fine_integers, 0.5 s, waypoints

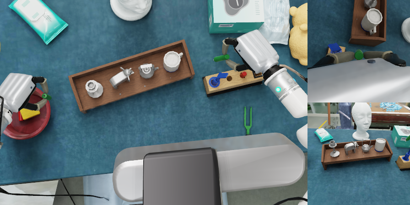R 455 -248 200, 6 60 -80, 93 26 27, 13, tips -6 80 129, -6 120 135, -13 89 82, -31 89 77, -50 95 73. L 408 268 169, -11 -49 -86, 97 -25 2, 14, tips -6 74 128, -5 114 134, 6 83 82, 24 84 76, 43 90 74. Camera 210 -16 1111, 15 -2 -99, -12 -99 0
45461,-24754,19992,-15462,-22371,-7970,1349,-600,7958,12886,-572,11952,13471,-1349,8860,8247,-3090,8904,7708,-4957,9474,7349,40810,26801,16873,21744,16785,-5775,1431,-595,7397,12754,-462,11432,13410,634,8340,8158,2430,8412,7636,4299,8994,7408

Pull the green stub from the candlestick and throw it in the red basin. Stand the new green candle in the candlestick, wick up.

42012,-18082,22309,-13522,-21985,-9762,0,-601,7943,12891,-572,11955,13472,-1350,8860,8250,-3090,8904,7708,-4957,9474,7348,39399,33646,14512,21395,17118,-5699,0,-596,7381,12759,-462,11433,13410,634,8340,8158,2432,8411,7646,4297,8995,7401
